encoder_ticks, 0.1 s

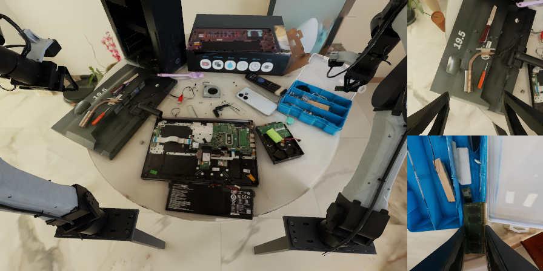R joints -19 138 138 -86 1 -74, 453 -470 112, 6 -5 -100, 82 -57 8, 28. L joints 28 84 80 -60 16 30, 323 433 209, 49 -4 -87, -8 -100 0, 71. Camera -77 -2 556, 57 5 -82, 5 -100 -3
1832,3623,3622,1074,2064,1203,28,2371,3008,2957,1361,2226,2384,71

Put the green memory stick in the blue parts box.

1831,3653,3578,1101,2070,1190,0,2371,3008,2957,1361,2226,2384,70
